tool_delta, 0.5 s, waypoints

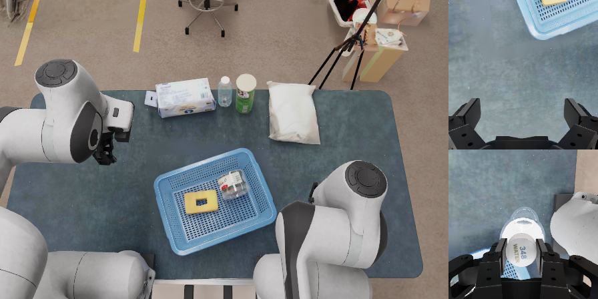R 244 838 123, 0 100 -4, -2 -4 -100, 29. L -277 797 303, 0 100 -2, -5 -2 -100, 85. Camera 1120, 1 94 34, 100 -2 0

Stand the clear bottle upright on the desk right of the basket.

R503498530500499498471
